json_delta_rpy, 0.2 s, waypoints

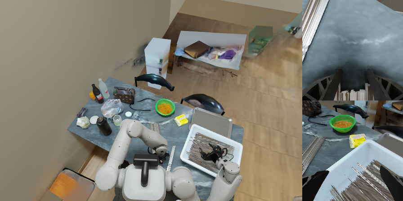R 255 -403 275, 75 32 -58, 37 -93 -3, 82. L 197 -94 15, -21 -2 -98, -14 99 1, 41. Camera -113 -37 1370, 56 3 -83, 5 -100 0

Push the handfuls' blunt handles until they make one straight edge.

{"left": {"position": {"x": 12.2, "y": 1.6, "z": -0.9}, "rotation": {"roll": 0.0, "pitch": -0.2, "yaw": 0.3}, "grip": 0.51}}
